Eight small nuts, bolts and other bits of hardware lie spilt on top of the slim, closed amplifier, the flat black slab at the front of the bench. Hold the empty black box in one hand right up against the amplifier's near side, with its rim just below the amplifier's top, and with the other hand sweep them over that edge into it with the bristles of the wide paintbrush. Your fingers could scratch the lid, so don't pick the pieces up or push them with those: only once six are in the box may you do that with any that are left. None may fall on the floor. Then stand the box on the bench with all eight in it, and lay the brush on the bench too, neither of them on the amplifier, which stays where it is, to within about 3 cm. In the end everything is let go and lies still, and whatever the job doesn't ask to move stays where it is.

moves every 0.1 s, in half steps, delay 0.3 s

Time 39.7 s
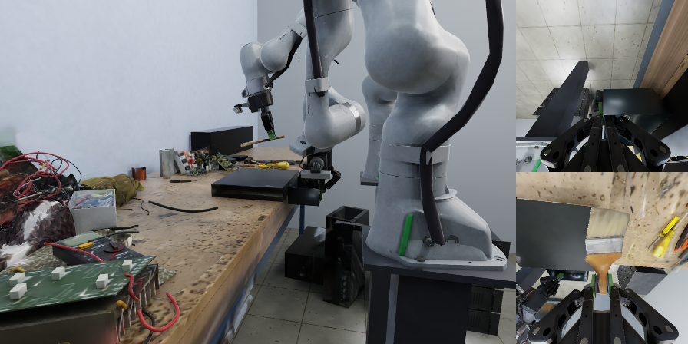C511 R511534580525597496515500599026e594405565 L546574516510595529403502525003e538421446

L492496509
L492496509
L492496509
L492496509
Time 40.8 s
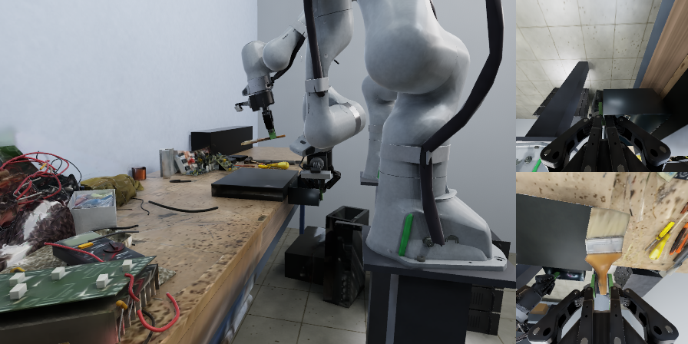C511 R511533581522597498507501600026e595404565 L546574516510595529403502525003e538420445

R383528497499430511490 L509384459
R379536498499428511490 L503372434492498503497
R379542496497428509490 L497376408489498506497
R380548494494430508490 L466410372486496509497e808434380
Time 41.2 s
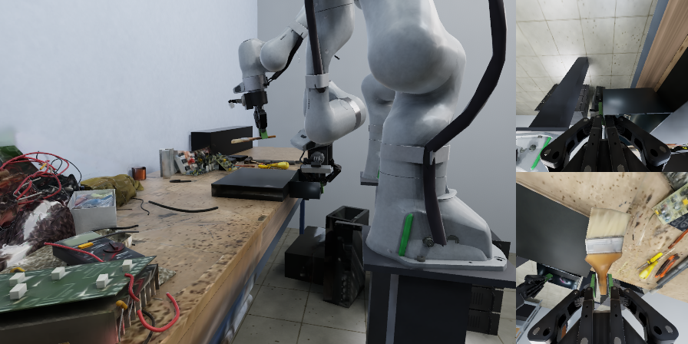C511 R499533580513599502475501597026e590406564 L547565521512593534403503525003e540416439

R379552492491430510490 L441440349485496511497e824462402
R379562490488432508490 L421464334487492513497e795484422
R379568492486432509490 L400470335492490513497e744500435
R392588492485440507490 L386474348496486514497
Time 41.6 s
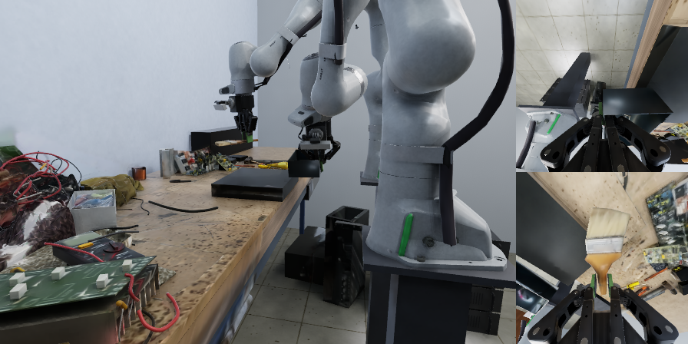C511 R483537580505600505440499580026e580409561 L544551514514594532403507523003e555407425

R402606491487448504490 L389480364497482509497
R430618492490468501490 L396490379499480504497
R453622491491484499490 L399498388500478500497
R469614489491494499490 L397500393501476497497
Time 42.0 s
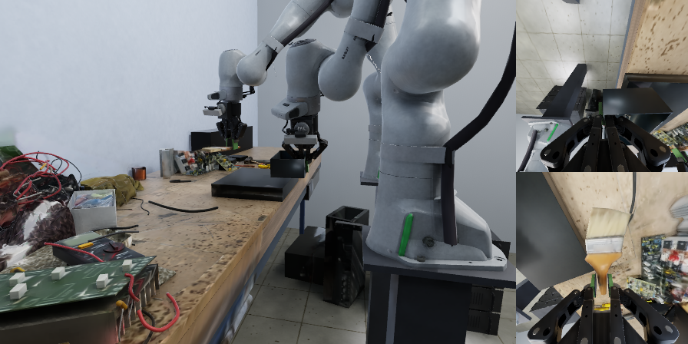C511 R469546580498600502416498554026e568416561 L525547493506595530402500518003e578405418

R477604489491498499490 L396500398501476496497
R481582487491502499490 L397502400498478494497
R484564489491502499490 L400504403498478494497
R485550488491504499490 L409522417500480494497
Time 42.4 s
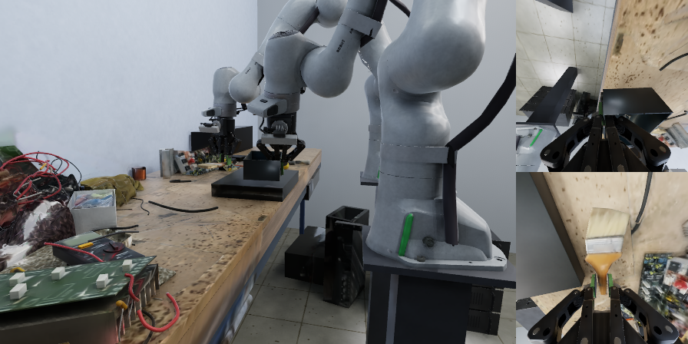C511 R465561580498600501412498547026e558423562 L506546477499595530400498505003e578405418

R485542488492504501490 L416536431502480493497
R487534487492504501490 L447566461504488492497
R490528489491504499490 L476592485504494492497
R490524489491504499490 L501604504504498492497
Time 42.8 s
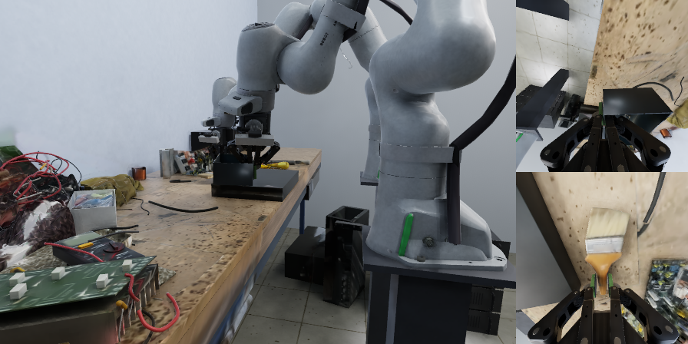C511 R464567580498600501412498547026e554427562 L489547461495596528400497493003e568404418

R490522489491504499490 L513606515503498491497
R490522489493504498490 L516586516506498492497
R492522488493504498490 L516568516504498492497
R492520490493502498490 L515540512504498494497
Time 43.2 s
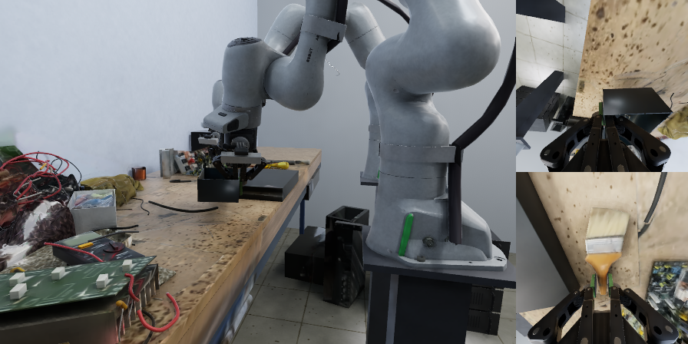C511 R464568580498600501412498547026e553428562 L484559458494596528400497491003e547406415

R494516494 L514520510
R497508499 L515506506
L516500503
R504498499 L516498503
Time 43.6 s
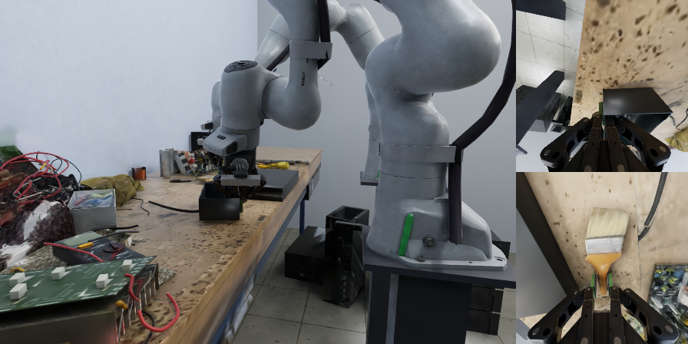C511 R463571579498600498412499548026e552429563 L484567459497596529400499490003e532410412

R506498498 L518498502
R506498498 L516498503
R504498499 L516498503
R504498499 L513498502
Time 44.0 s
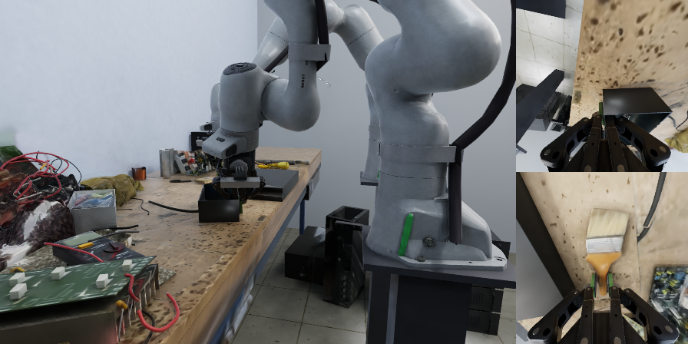C511 R462571579498600497412500548026e551430563 L484567459496595530401499490003e530411412

R504498499 L511498501
R504498499 L510498499
R504498499 L507498496
R504498499 L507498496
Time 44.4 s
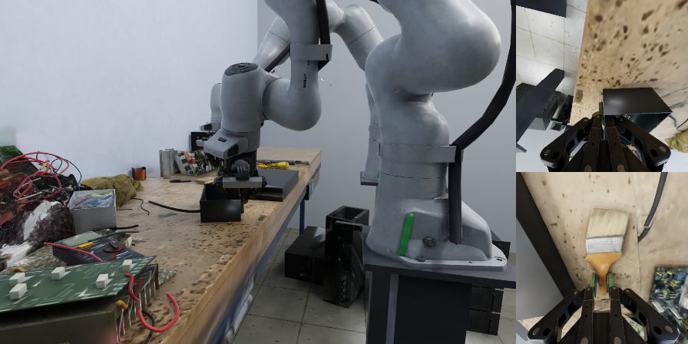C511 R462571579499600497412500548026e551430563 L485567460497595530401500489003e530411412

L507498496
L504498494
L503498495
L501498496
L497498497
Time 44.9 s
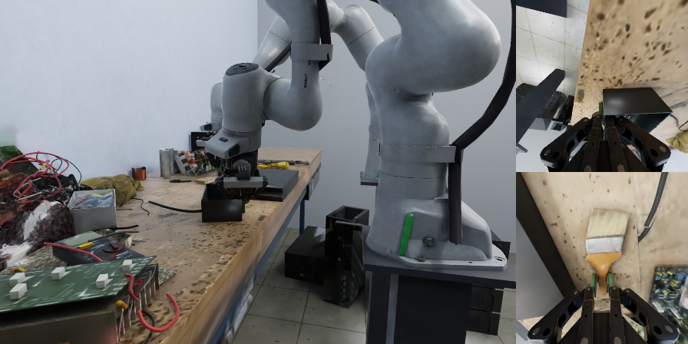C511 R462571579499600497412500548026e551430563 L486567460497595530400500490003e531411412

L496498499
L494498502
L494500502
L497500503
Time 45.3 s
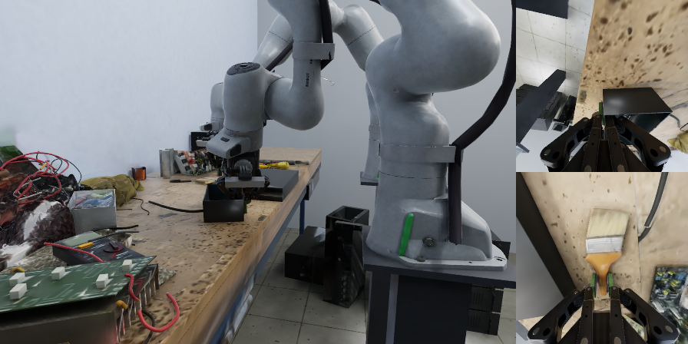C511 R462571579499600497412500548026e551430563 L486567459497596529400500490003e532410412

L497500503
L497500503
L497500503
L497500503
L497500503
R496498501 L497500503
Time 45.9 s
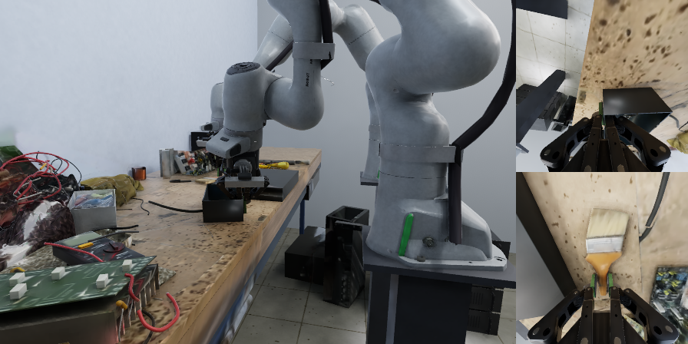C511 R463571579499600497412501548026e551430563 L486567459497596529400500490003e532410412

R496498501 L497500503
L497500503
hold
hold
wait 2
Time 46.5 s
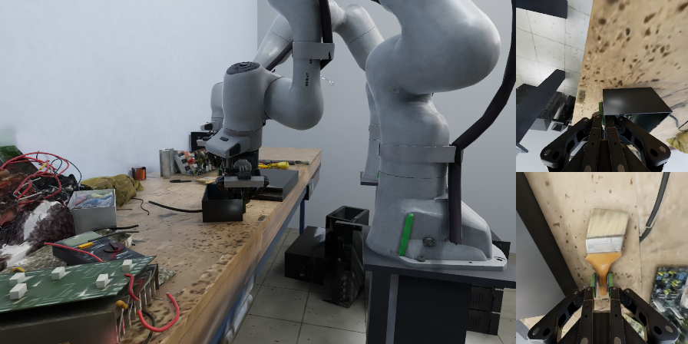C511 R463571579499600497412500548026e551429563 L486567459497595530401500490003e532410412

hold
R498500501500500500525 L501502502500500500533
R498500501500500500525 L501502502500500500533
R498500501500500500525 L501502502500500500533
R498500501500500500518 L500502500500500500522
R499502503502500499506 L502502499500500500509
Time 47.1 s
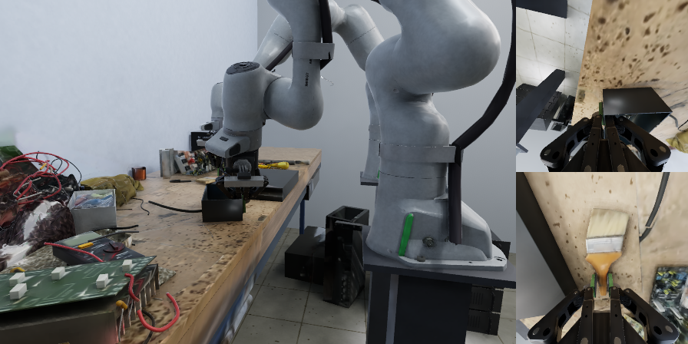C511 R463571579499600497412500548039e551429563 L485567459497595530401500490020e532410412

hold
hold
hold
hold
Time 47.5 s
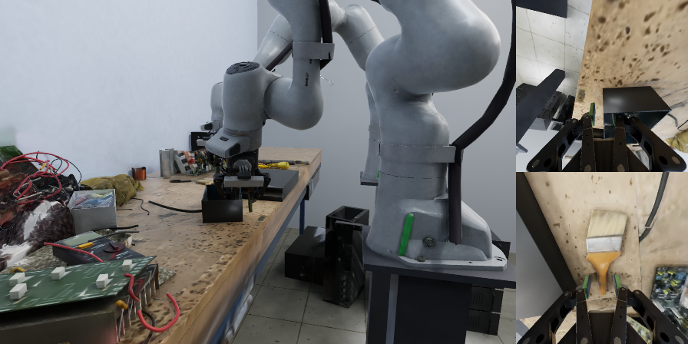C511 R463570579499600497412500548051e551429563 L486567459497595530401500489036e532410412

hold
hold
hold
R498484501 L502478493
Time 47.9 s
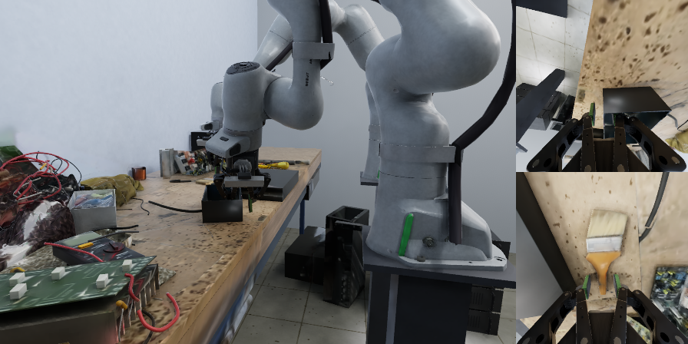C511 R463570579499600497412500548051e551429563 L486567459497595530401500489036e533410412

R498464501 L501454485
R500442500 L501426477
R502422499 L501402464
R506400500 L496380474484500501500
R509384501 L492368488471500501500
R511378501 L485366511460498501500
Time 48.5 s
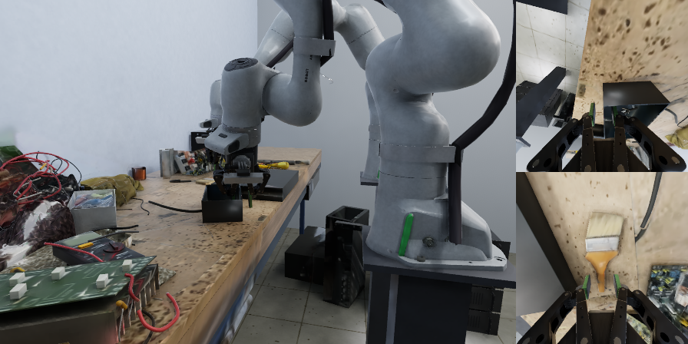C511 R462566579499600497412500548051e554427563 L485561462498594533401502490036e541408414

R513378502 L480372528454496501500
R513396502 L476394529458496499500
R513414502 L472414524464496499500
R511448503 L475448502475496500500
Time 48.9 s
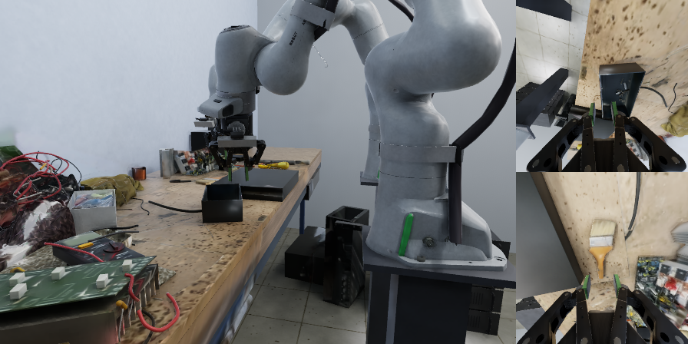C511 R461547579499600497412500548051e561420563 L483541468499598519400501492036e564404419

R509474503 L480474485483496499500
R508494504 L487490473487496498500e496500499
R508500504 L490496470489496499500
R507502502 L491496473491496499500
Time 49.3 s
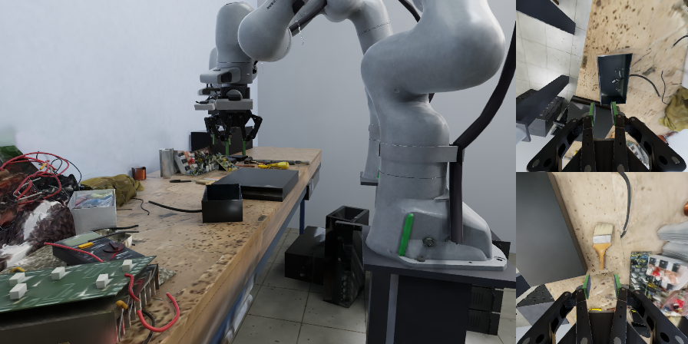C511 R462538578498600497412500548051e566416563 L481533474499599510400500492036e572405422

R504500501 L492496475491496499500
L494496481493496498500
L496496489
L496496495
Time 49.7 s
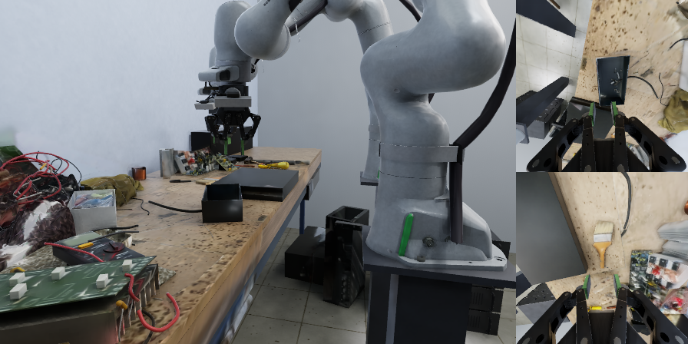C511 R462538579499600498412500548051e567416563 L480533471499600507400500491036e572405422

hold
hold
hold
hold
